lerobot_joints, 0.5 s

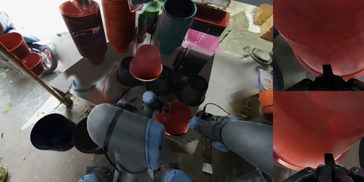R joints -125 -116 -134 -12 118 -106, 363 -467 159, 37 31 -88, 90 -35 26, 0. L joints -113 -125 -118 -12 65 87, 448 -246 158, 7 -47 -88, -90 34 -26, 0. Camera 126 -4 1070, 47 -4 -88, -4 -100 2
{"right_j1.pos": -125.0, "right_j2.pos": -115.5, "right_j3.pos": -134.5, "right_j4.pos": -11.9, "right_j5.pos": 117.7, "right_j6.pos": -106.4, "right_grip.pos": 0, "left_j1.pos": -112.6, "left_j2.pos": -124.7, "left_j3.pos": -117.7, "left_j4.pos": -11.9, "left_j5.pos": 65.5, "left_j6.pos": 87.3, "left_grip.pos": 0}

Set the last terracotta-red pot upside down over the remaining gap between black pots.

{"right_j1.pos": -124.1, "right_j2.pos": -115.3, "right_j3.pos": -135.1, "right_j4.pos": -11.1, "right_j5.pos": 117.5, "right_j6.pos": -105.4, "right_grip.pos": 0, "left_j1.pos": -113.3, "left_j2.pos": -124.9, "left_j3.pos": -117.3, "left_j4.pos": -11.9, "left_j5.pos": 65.6, "left_j6.pos": 86.6, "left_grip.pos": 0}
